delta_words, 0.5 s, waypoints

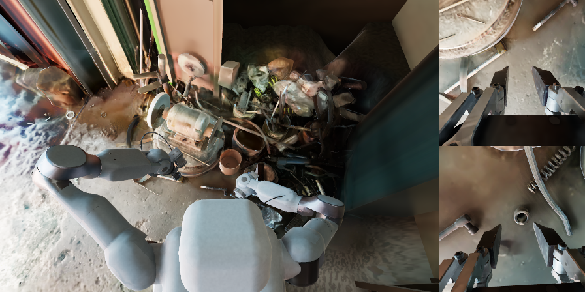R 139 1431 310, -1 100 2, 78 2 -62, 41. L -183 1234 374, 13 99 11, 67 0 -74, 29. Camera 1503, 2 92 40, 100 -2 0

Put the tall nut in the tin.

R right 3 down 53 near 7 tipnear 1 tipright 1 open 1 L right 0 open 1
